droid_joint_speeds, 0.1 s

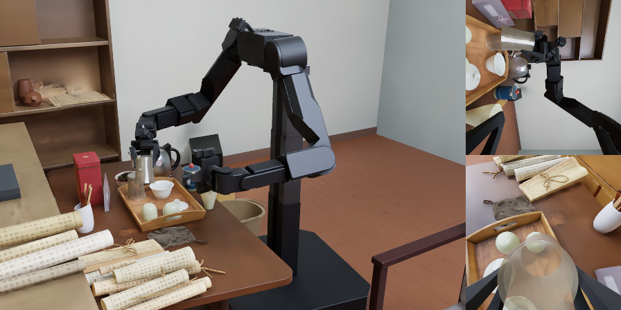R joints -30 21 37 -73 -33 46 37, 570 -34 182, 23 74 -63, 95 -30 -2, 63. L joints -6 -29 1 90 119 -6 -76, 441 218 255, 26 -96 0, -1 -1 100, 97. Torso joints 60. Base. Camera 847 1666 838, -33 -88 -34, -94 35 0

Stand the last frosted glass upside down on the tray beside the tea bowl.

[-0.22, -0.17, 0.17, 0.11, -0.10, -0.23, 0.82, 0.51, 0.00, 0.00, 0.00, -0.02, 0.00, 0.00, 0.00, 0.03, 0.000, 0.000, 0.000, 0.00]
